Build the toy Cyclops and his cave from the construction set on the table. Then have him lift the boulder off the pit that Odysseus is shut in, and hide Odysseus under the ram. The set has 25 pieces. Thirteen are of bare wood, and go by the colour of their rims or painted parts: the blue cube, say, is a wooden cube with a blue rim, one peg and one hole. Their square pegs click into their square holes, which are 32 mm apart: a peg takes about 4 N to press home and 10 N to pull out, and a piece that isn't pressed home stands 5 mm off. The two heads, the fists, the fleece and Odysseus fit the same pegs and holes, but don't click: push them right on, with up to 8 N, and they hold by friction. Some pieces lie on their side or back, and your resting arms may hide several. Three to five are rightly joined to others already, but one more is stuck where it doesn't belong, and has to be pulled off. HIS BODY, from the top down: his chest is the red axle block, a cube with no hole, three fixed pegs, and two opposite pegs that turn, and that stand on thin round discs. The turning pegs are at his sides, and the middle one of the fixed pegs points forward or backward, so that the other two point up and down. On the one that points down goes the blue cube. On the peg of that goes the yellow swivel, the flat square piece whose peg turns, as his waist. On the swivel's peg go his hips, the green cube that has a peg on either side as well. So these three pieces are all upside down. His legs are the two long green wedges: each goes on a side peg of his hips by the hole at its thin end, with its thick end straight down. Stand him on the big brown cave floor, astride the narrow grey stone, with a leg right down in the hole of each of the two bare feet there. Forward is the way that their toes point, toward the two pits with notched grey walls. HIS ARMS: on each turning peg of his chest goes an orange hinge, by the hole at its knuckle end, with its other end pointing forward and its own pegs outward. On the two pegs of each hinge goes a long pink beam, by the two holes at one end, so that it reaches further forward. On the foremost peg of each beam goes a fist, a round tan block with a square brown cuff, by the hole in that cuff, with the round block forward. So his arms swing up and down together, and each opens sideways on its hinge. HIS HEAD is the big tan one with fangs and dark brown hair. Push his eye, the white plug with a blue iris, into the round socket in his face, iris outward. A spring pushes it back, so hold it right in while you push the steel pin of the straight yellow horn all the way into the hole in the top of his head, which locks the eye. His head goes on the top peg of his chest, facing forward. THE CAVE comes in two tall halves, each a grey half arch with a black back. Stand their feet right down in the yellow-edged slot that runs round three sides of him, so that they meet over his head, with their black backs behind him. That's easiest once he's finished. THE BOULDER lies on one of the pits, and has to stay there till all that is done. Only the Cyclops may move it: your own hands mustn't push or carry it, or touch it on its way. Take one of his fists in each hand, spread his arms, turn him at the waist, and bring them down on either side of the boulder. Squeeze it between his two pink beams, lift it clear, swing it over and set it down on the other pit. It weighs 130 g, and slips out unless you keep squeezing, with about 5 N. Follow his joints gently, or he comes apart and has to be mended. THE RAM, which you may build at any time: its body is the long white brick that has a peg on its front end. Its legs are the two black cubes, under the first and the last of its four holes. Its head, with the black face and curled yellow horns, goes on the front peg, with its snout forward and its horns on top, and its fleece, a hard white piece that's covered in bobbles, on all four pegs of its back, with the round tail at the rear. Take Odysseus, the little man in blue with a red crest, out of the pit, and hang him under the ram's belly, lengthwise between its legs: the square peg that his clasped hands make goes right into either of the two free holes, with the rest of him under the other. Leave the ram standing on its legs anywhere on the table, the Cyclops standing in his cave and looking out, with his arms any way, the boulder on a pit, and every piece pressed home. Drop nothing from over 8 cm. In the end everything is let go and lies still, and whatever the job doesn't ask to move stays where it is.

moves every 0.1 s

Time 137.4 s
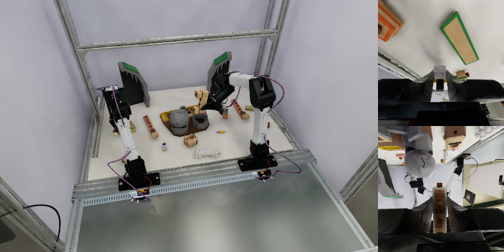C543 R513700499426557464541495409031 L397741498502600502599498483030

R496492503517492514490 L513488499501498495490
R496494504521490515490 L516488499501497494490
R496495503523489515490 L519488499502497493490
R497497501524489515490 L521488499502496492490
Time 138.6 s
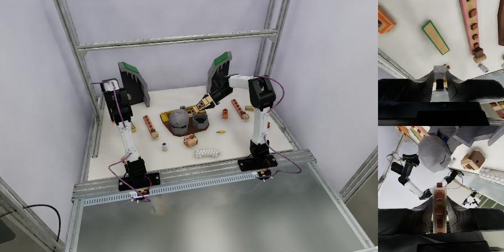C543 R511702501418551474555558440031 L409727498520597515598481491030

R498492500529489515490 L534495497500495487490
R497489501531488515490 L535495497500495487490
R497489502531488515490 L535495496500495487490
R498490502531488515490 L535494497501495487490
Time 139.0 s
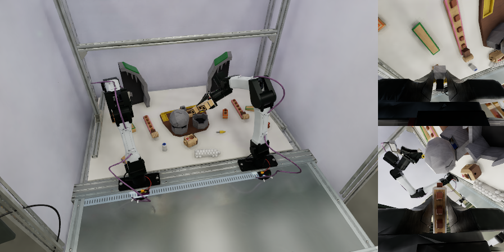C543 R511702502415548478553575461031 L415723498527594520596473494030

R498491501531489515490 L534493497501495487490
R498491501531489515490 L534494498501495486490
R498490502531489515490 L533494499501496486490
R497488503532489515490 L534494499501496486490
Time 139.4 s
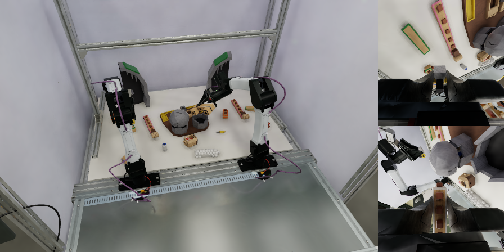C543 R511703503413545481549585481031 L421719497534591524594466496030

R497489504532489515490 L533494499501496486490
R497489503532489514490 L534493499501496486490
R496489504533489514490 L533493500501495486490
R496489504533489514490 L533493501502495487490
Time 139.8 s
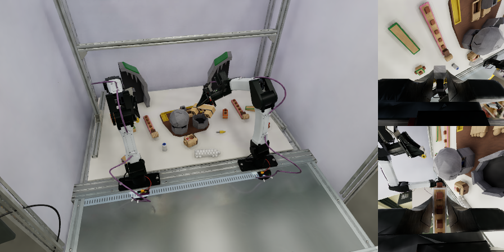C543 R510704504410541484540591510031 L428714496542586528590456499030

R496488504533489514490 L532494502502495487490
R496488504534489514490 L531493503503496487490
R496487504534490514490 L530492505503496487490
R495487504534490514490 L530493505503496486490
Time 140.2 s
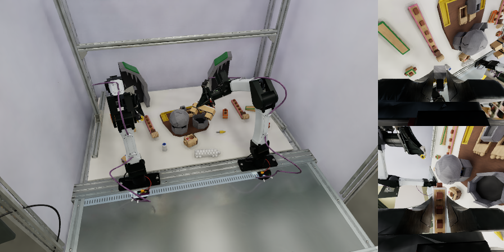C543 R510705506408537487530589535031 L435710496548581534586449501030

R495486505534490513490 L531493505503496486490
R494485506534490513490 L530493505503496486490
R495486504527492511490 L524496506502497489490
R495486502526492510490 L522497506502498490490
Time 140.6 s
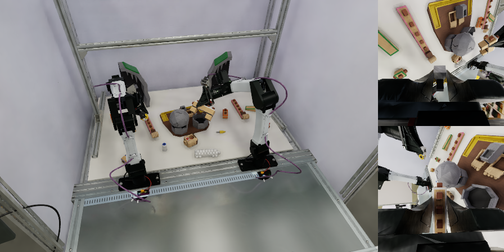C543 R509704507406533488521581555031 L440707496552576538582442503030

R496486502524493510490 L521498506502498491490
R496485501524493509490 L521500505502498491490
R496485500520494508490 L518500505501499492490
R496485500519495508490 L516500505501499492490
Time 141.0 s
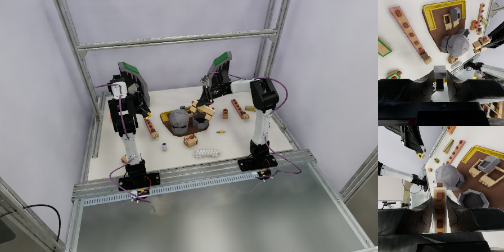C543 R509704508405530489515573567031 L443705496555573541579439504030

R496485500518495508490 L516501506501500492490
R496486501519495508490 L517501505501500492490
R496485501519495508490 L518500504502500492490
R496485501518495507490 L517500504501500493490
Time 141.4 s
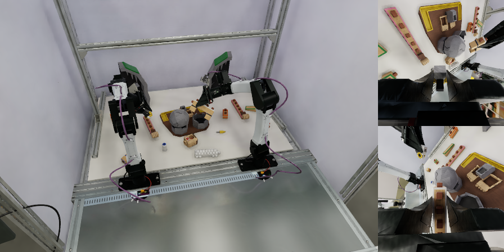C543 R509704509405528489511565575031 L446703496557570543576435504030

R497486499515496506490 L514502504501500494490
R497486499512497506490 L511504505500501495490
R497486498510497505490 L509506505500501495490
R497486498508498505490 L509507504499501496490
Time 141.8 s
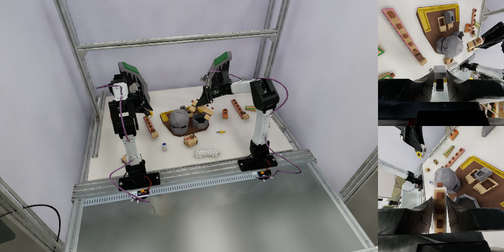C543 R508704510404527489509561578031 L447702496557569544575434504030

R498486497508498504490 L509507504499501496490
R498486497507498504490 L508508504499501496490
R498486497507498504490 L508508504499501496490
R498487497507498504490 L508508504500502496490
R498487497507498504490 L508508504500502496490
R498487497507498504490 L508508504500502496490
R498487497507498504490 L508507504499501497490
